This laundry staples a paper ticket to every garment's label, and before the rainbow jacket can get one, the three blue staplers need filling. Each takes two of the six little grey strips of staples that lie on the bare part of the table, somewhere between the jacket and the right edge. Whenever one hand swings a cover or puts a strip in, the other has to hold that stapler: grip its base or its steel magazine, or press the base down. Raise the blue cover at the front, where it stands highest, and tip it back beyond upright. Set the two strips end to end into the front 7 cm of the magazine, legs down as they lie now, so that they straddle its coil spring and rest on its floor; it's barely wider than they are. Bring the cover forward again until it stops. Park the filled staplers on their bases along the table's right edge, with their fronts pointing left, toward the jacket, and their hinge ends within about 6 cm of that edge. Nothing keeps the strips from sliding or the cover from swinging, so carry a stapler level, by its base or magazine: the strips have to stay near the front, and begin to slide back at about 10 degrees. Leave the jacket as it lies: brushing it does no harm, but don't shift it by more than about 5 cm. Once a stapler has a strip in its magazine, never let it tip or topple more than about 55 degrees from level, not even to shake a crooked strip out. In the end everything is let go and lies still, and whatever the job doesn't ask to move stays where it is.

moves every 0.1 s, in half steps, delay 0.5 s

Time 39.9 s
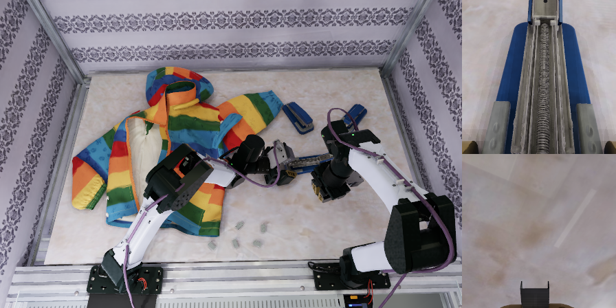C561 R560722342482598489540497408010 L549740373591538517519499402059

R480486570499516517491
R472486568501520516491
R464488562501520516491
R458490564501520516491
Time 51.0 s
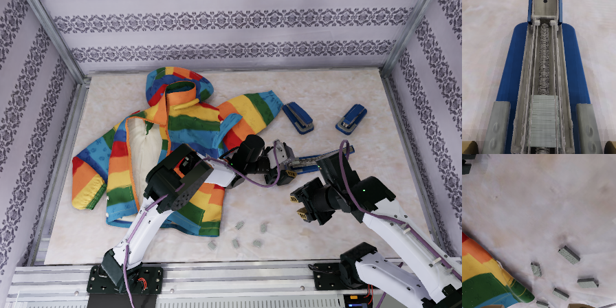C561 R539714327453586517553543427028 L549740373591538517519499402059

R463512479521466473500
R457508487522466475500
R448498494525466478500
R441496498528466482500
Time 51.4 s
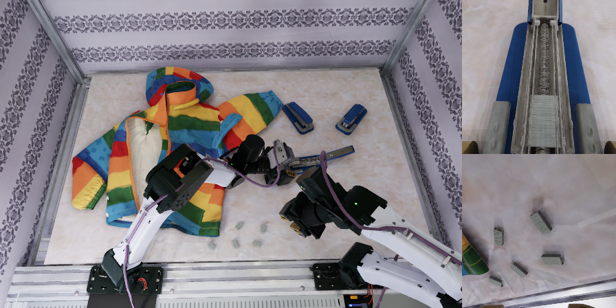C561 R533715316456589511574543448028 L549740373591538517519499402059

R437498499528464482500
R434502502530464481500
R429504508530464481500
R426506511530464481500
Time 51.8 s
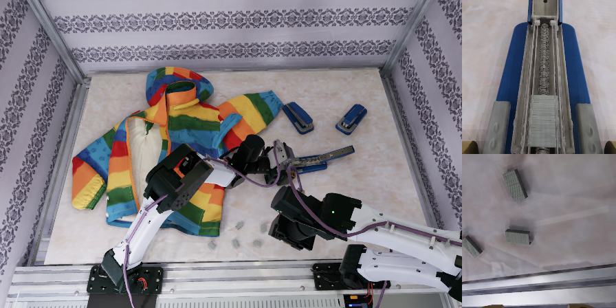C561 R527721308470595505591530470028 L549740373591538517519499402059

R425510515528462482500
R445504518524474489500
R452504520522476490500
R454502521520478490500
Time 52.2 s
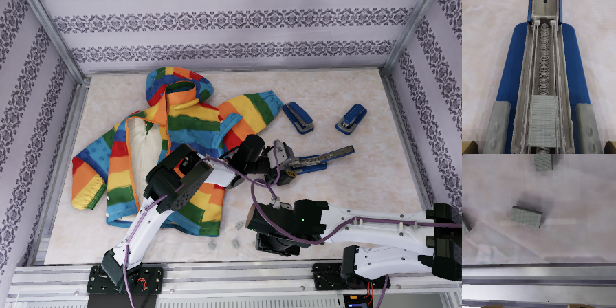C561 R519724304483598507598518493028 L549740373591538517519499402059

R450504521520476490500
R464506519518480491500
R474506518516484491500
R478506519515490494500
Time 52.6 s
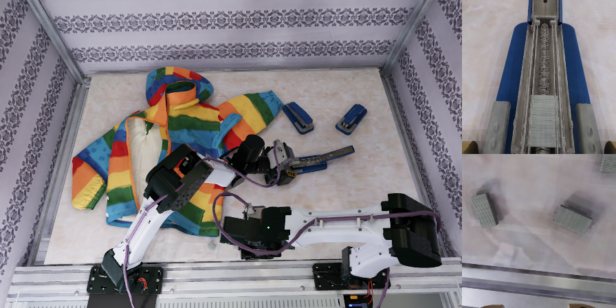C561 R511727304490599511599508511028 L549740373591538517519499402059

R479508521513492496500
R481510520512492497500
R478510519512492499500
R474510520512494499500
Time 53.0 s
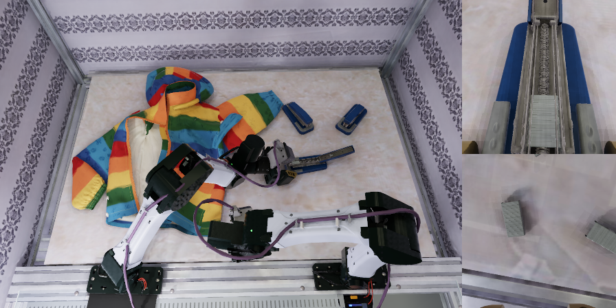C561 R506729304494599514598503521028 L549740373591538517519499402059

R473506520513496501500
R473500520511498503500
R474496520512498505500
R476494519512500505500
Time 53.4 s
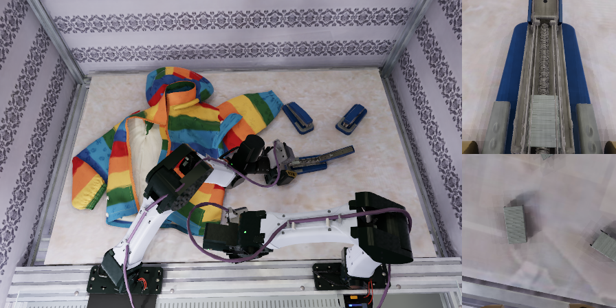C561 R506731304497599515597499526028 L549740373591538517519499402059

R478494519512500505500
R478494519512500505500
R484496515509500504500
R488498510507500502500
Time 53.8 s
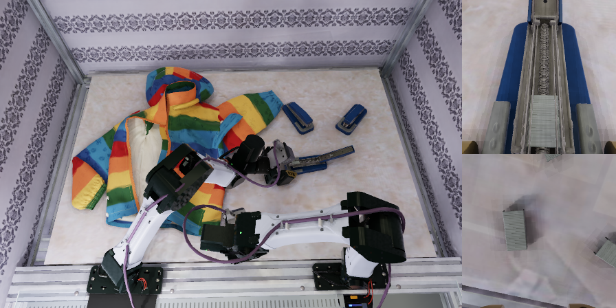C561 R505733305499599515596497527028 L549740373591538517519499402059

R495500505
hold
hold
hold
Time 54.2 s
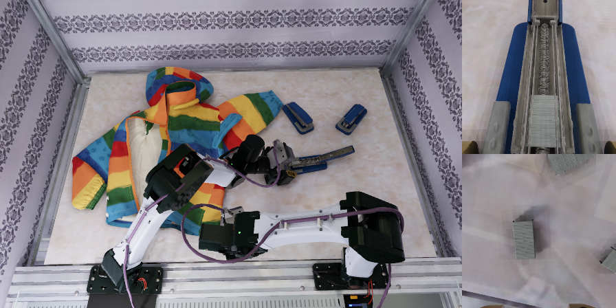C561 R503732306497598519596498527028 L549740373591538517519499402059

hold
R498512501498498501500
R496524507498494501500
R494534510498492501500
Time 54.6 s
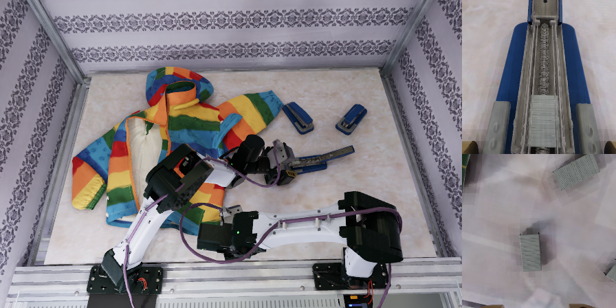C561 R502732307497598521596497527028 L549740373591538517519499402059

R499540513498494499500
R507538509497496497500
R514536506
R516534506
R518534505
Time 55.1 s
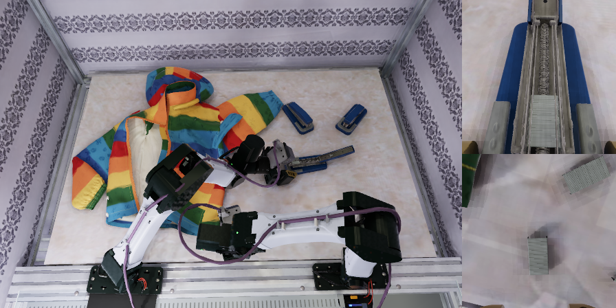C561 R500733308494598521595499530028 L549740373591538517519499402059

R520536505496502495500
R520536503496502495500
R521532502496502495500
R520524503496504495500
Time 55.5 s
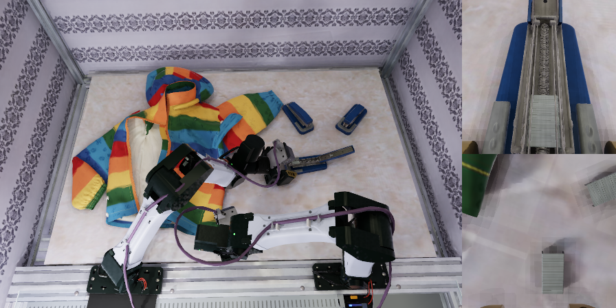C561 R499736308494598521594499533028 L549740373591538517519499402059

R520520503496504495500
R520518503496504495500
R521516502496504495500
R521516502496504495500
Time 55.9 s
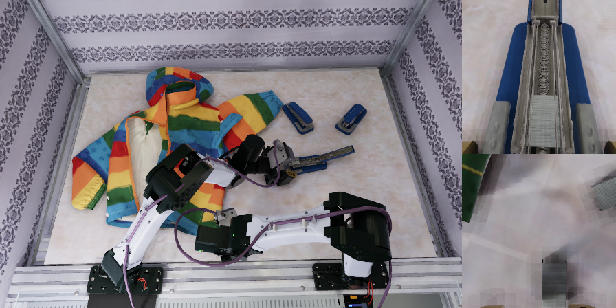C561 R499739308494598521594499533028 L549740373591538517519499402059

R521516502496504495500
R521516502496502495500
R521514502496502495500
R515500500496502495500
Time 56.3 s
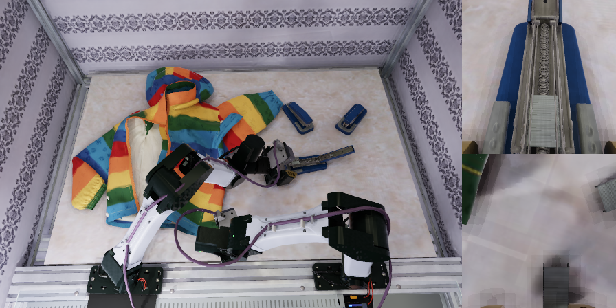C561 R499740308494597521594499533028 L549740373591538517519499402059

R508484500496502495500
R511486501496502495500
R515486502497504497500
R517488501
R515488502
R515488500
R515488500
R514488498
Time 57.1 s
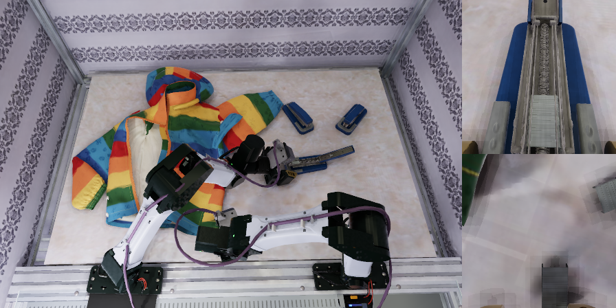C561 R499740308494598521594499533028 L549740373591538517519499402059

R514488498
R514488498
R510488497
R505490496
R501494496
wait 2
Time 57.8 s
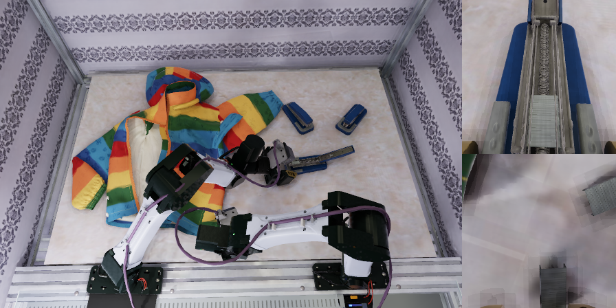C561 R500740309496598521595497532028 L549740373591538517519499402059

hold
hold
hold
R502504506500498500500
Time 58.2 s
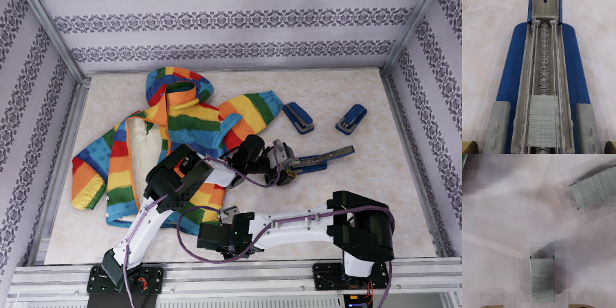C561 R501738309496598520595497532028 L549740373591538517519499402059

R505508509500496500500
R505510511
R500510508
R493510504501494504500
R488512503502494506500
R486516502502494506500
R484512502500496506500
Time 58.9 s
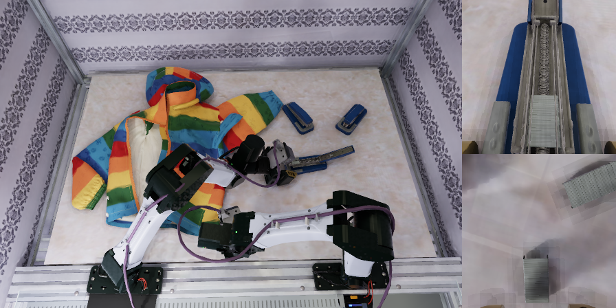C561 R503739309498598520595496532028 L549740373591538517519499402059

R482508503500496506500
R485506504502496506500
R487506504501496504500
R487506504
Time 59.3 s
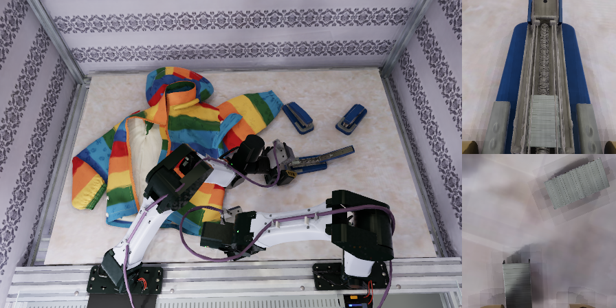C561 R504741309498598520594495532028 L549740373591538517519499402059

R488506503
R488506503
R492506502
R497508503
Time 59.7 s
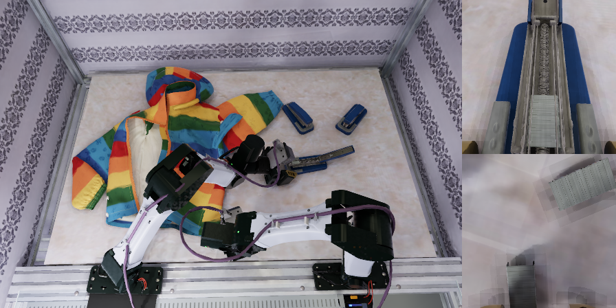C561 R503741309497598519594496533028 L549740373591538517519499402059

R501508502
R502508501
R504508499
R504506499
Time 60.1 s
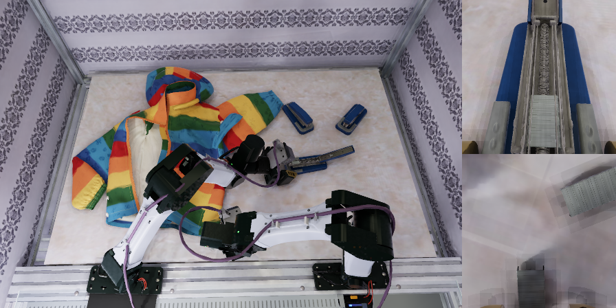C561 R502741310495598520594498534028 L549740373591538517519499402059

R504504499
R504504499
R502504499
R502504499499500498472
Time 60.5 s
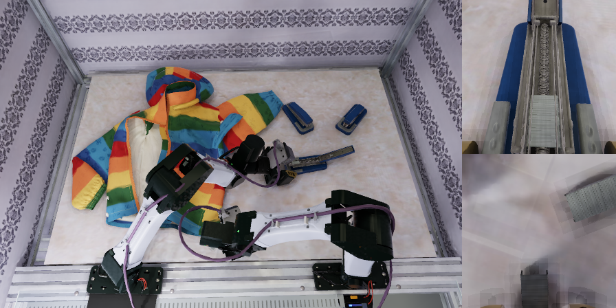C561 R502741310495598520594498534028 L549740373591538517519499402059

R504504499499500498472
R501504498500500500489
R501504498500500500491
R501504498500500500491
R501504498500500500491
